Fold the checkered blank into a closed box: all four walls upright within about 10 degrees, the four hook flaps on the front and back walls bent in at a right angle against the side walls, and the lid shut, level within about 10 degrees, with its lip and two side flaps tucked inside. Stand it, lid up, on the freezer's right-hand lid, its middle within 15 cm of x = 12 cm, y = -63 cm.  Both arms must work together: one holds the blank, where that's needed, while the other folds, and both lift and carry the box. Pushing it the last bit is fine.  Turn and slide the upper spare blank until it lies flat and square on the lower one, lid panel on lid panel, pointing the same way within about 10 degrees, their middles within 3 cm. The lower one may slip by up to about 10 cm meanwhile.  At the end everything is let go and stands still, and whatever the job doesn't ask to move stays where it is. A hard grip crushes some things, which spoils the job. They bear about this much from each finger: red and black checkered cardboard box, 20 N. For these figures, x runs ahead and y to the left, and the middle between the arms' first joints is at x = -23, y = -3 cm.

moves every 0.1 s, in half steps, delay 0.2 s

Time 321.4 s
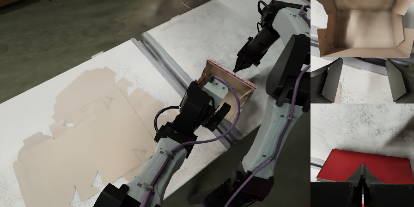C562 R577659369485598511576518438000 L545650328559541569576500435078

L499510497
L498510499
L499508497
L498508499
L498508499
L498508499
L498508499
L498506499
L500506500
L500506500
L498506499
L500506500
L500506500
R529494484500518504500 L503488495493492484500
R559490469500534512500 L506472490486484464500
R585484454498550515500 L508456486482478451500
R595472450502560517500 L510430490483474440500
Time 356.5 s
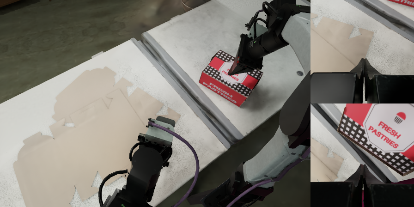C562 R560640353469591528593536488000 L506641300529536589595500470000

R432496457505482487500 L447510455493486501500
R442492468506486490500 L455508461493490501500
R445492467508488490500 L455508461493490501500
R443494466506488490500 L453512460493488501500
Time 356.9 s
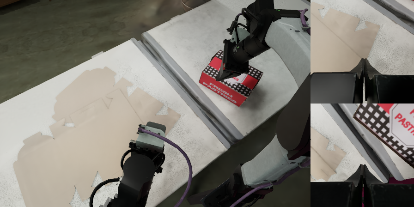C562 R550641347470592524595531499000 L500642296524539589597499474000

R432496457506486490500 L450516454493488501500
R442494468507488492500 L458512460495490502500
R445494467505490491500 L458512460493490501500
R443494466505490491500 L454512459493488501500
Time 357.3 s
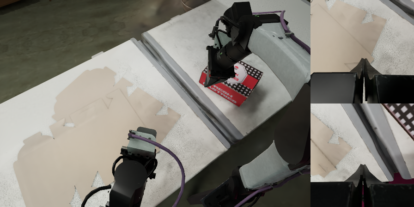C562 R539641341471594521596528508000 L495643292520542589598498479000

R434496458506488490500 L448516453493486501500
R445496463506490494500 L457516458493490501500
R446494465507490492500 L459518459493490501500
R443496466507490492500 L457520458492490502500
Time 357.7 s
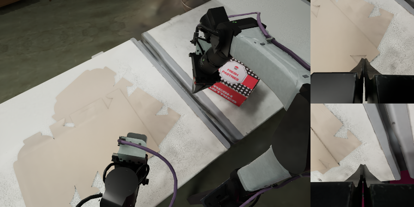C562 R529642335473595517596524517000 L490643288516544588599498484000

R433496460505488491500 L454522451490488501500
R445496467504490493500 L462518458493490501500
R449498469504492493500 L462518458493490501500
R446500470502490492500 L458522456490490501500
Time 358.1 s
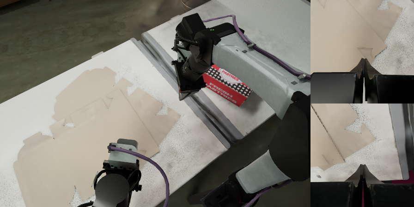C562 R518643329475596514594521526000 L485644284511547588599498488000

R433502465501488489500 L452524450490488501500
R443502471502490492500 L462522458491492500500
R446502470500490491500 L465524455490492501500
R446502470500490491500 L466526454488492500500
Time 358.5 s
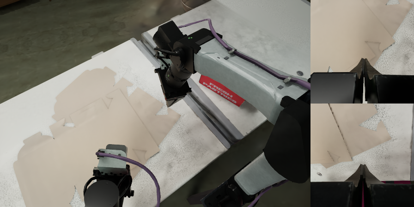C562 R508644323476596512592518535000 L479645280506549587600498494000

R434502466501488489500 L462528449488492500500
R449502465500490488500 L470526456491494500500
R452502462498490487500 L470528456491496500500
R451502461498490487500 L471530454488496500500
